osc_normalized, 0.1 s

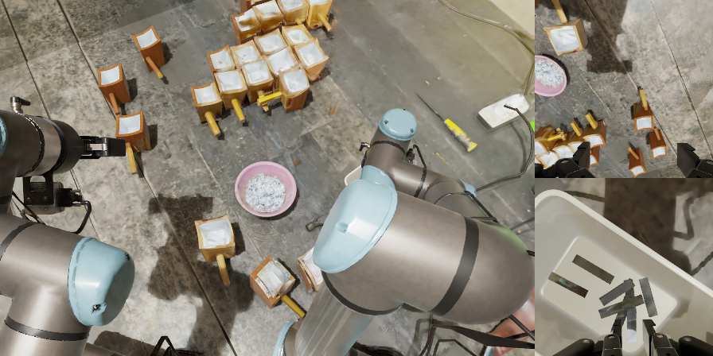R 500 -297 31, 0 0 -100, -95 31 0, 24. L 379 284 443, 50 0 -87, -1 100 0, 88. Camera 29 4 1024, 45 -3 -89, -2 -100 2

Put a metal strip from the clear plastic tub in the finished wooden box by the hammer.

[0.000, -0.002, 0.003, 0.000, 0.000, 0.000, 0.45, 0.000, 0.000, 0.000, 0.000, 0.000, 0.000, -1.00]
